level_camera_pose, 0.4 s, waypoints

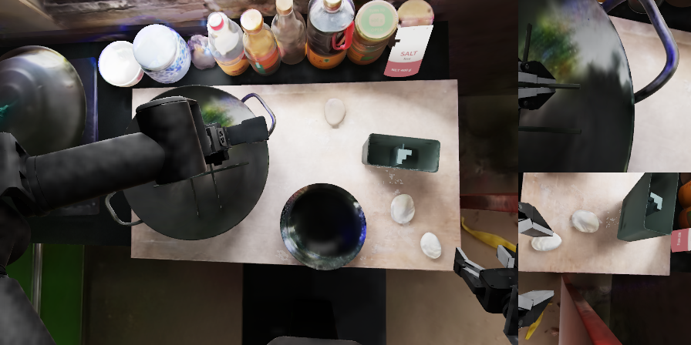R 321 729 -121, -4 88 47, 100 0 8, 68. L -203 793 106, -3 99 13, 23 13 -96, 5. Camera 871, -14 99 5, 99 14 0
R580682220496588547600500508068 L449698277497599513523513404005

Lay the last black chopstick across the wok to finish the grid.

R580682220496588546600500508068 L449700277498599513523513404000
